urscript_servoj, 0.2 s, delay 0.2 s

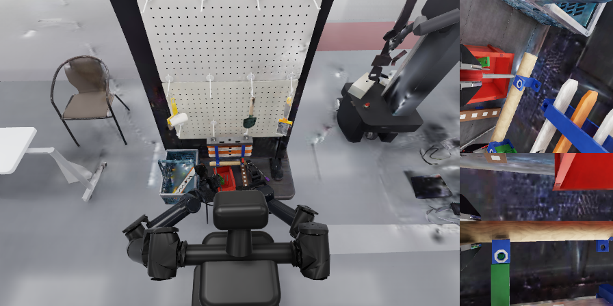R joints -31 -16 66 -53 39 18 -33, 602 -85 127, 95 30 -1, 1 0 100, 24. L joints -19 38 -51 -108 85 4 52, 491 107 172, 76 -14 -63, 17 -90 41, 13. Camera -156 18 1342, 57 1 -82, 0 -100 -1
servoj([-0.5468, -0.2773, 1.1440, -0.9176, 0.6816, 0.3057, -0.5817]) # right
rq_move(198) # right
servoj([-0.3321, 0.6613, -0.8945, -1.8910, 1.4837, 0.0640, 0.9082]) # left
rq_move(224) # left

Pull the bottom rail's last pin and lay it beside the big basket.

rq_move(255) # right
servoj([-0.3659, 0.6583, -0.9252, -1.8258, 1.4333, 0.1179, 1.0283]) # left
rq_move(255) # left
